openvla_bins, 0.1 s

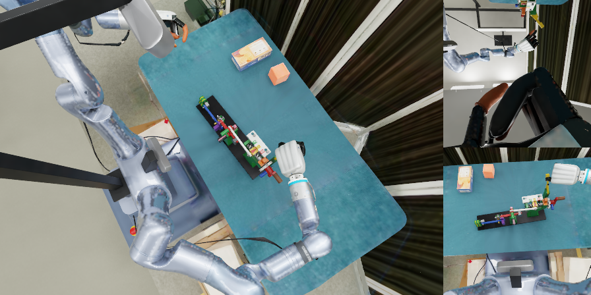R 249 18 782, 11 1 99, -50 -86 7, 24, tips -36 94 113, -58 115 139, -43 77 79, -57 76 66, -73 78 56. L -145 -359 755, 59 79 -16, 81 -57 13, 26, tips 13 94 119, 35 123 141, 30 83 80, 44 81 69, 59 84 56. Camera 1051, 0 -24 -97

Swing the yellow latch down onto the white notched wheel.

129 123 128 126 137 120 76 128 128 128 128 128 128 128 128 128 128 128 128 128 128 128 128 128 128 128 128 128 70 128 128 128 128 128 128 128 128 128 128 128 128 128 128 128
